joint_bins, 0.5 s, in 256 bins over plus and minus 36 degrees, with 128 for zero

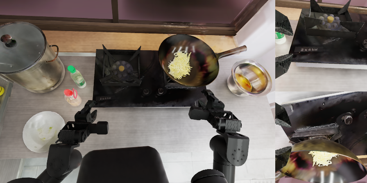R joints 26 -21 -28 -135 56 3 67, 391 -413 302, 68 -5 -73, 73 -9 68, 45. L joints 20 34 -31 -141 -74 41 -54, 359 146 230, 65 -19 -73, -75 -5 -66, 44. Camera 142 -9 1076, 33 -8 -94, -3 -100 8

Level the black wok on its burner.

116 123 140 120 132 145 146 121 140 131 127 120 114 133 136 118
